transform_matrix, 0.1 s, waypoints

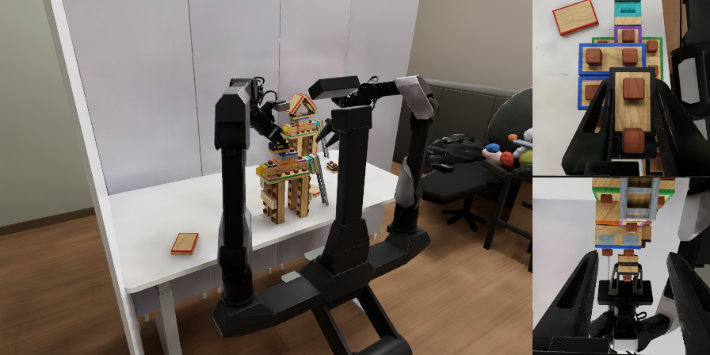R 220 -117 255, 4 81 -59, -100 4 -1, 51. L 225 50 275, -5 -71 -70, -100 7 -1, 31. Camera -638 602 613, 79 -45 -41, -49 -87 0
right matrix: -0.020 -0.999 0.038 0.220 -0.591 0.042 0.806 -0.117 -0.807 -0.006 -0.591 0.255; gripper: 0.051
left matrix: -0.058 -0.997 -0.047 0.225 -0.696 0.074 -0.714 0.050 0.715 -0.009 -0.699 0.275; gripper: 0.031

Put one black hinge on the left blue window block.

right matrix: -0.022 -0.999 0.035 0.219 -0.596 0.041 0.802 -0.117 -0.803 -0.003 -0.596 0.255; gripper: 0.052
left matrix: -0.046 -0.998 -0.043 0.226 -0.709 0.063 -0.702 0.051 0.704 -0.002 -0.711 0.263; gripper: 0.000
